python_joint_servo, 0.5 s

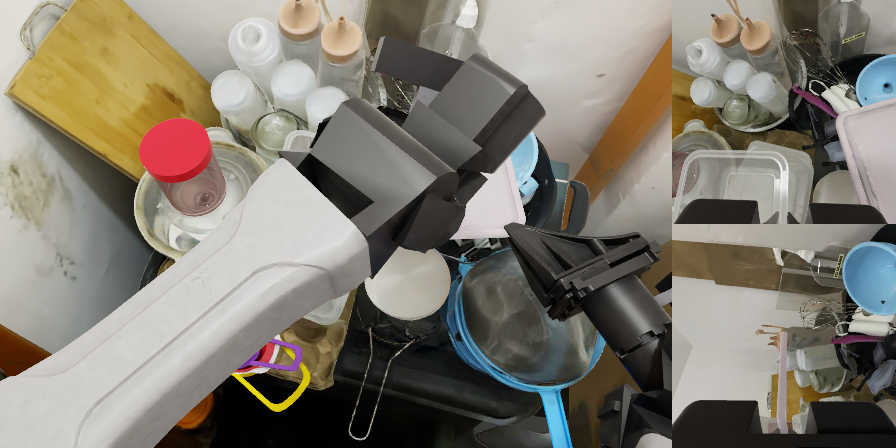R joints -9 95 45 47 -48 84, 419 -103 272, 77 64 -3, 2 -7 -100, 5. L joints -32 107 114 -64 -37 -22, 402 51 298, 68 27 -68, 13 -96 -26, 5. Camera 125 -6 729, 48 15 -86, 28 -96 -1
right.servo_j([-0.149, 1.650, 0.785, 0.821, -0.836, 1.473])
right.gripper.move(0.005)
left.servo_j([-0.563, 1.876, 1.987, -1.118, -0.639, -0.388])
left.gripper.move(0.005)

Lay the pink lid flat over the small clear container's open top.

right.servo_j([-0.149, 1.650, 0.785, 0.821, -0.836, 1.476])
right.gripper.move(0.000)
left.servo_j([-0.562, 1.860, 1.907, -1.059, -0.635, -0.389])
left.gripper.move(0.000)
